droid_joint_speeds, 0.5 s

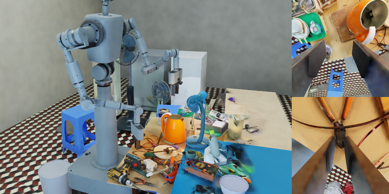R joints 111 -94 -126 -60 6 74 -8, 267 -93 16, 0 0 -100, 68 -73 0, 17. L joints -117 -89 135 -105 -17 119 -38, 449 218 342, 0 1 -100, -21 -98 -1, 48. Camera 913 -1675 1017, -32 88 -34, 94 34 0

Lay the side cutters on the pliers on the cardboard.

[-0.10, 0.11, 0.00, -0.16, 0.03, 0.02, -0.02, 1.00, 0.00, 0.00, 0.00, 0.00, 0.00, 0.00, 0.00, 0.46]
